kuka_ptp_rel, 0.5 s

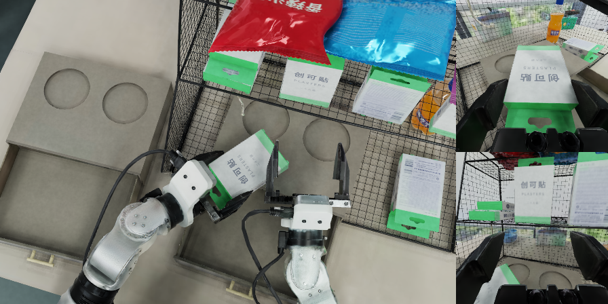R joints -29 -10 27 -14 11 9 -26, 372 -19 200, 94 20 29, 21 -98 1, 82. L joints -22 34 -1 -26 -32 45 -20, 338 79 115, 74 -61 -28, -64 -77 1, 72. Camera 73 16 934, 34 9 -94, 26 -97 0

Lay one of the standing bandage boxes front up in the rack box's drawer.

R: PTP_REL {A1 -18.16, A2 12.52, A3 -1.21, A4 31.32, A5 -12.46, A6 -16.33, A7 -15.17}
L: PTP_REL {A1 14.46, A2 2.94, A3 16.01, A4 -15.08, A5 -8.88, A6 6.50, A7 1.21}
L: GRIP(66.3)
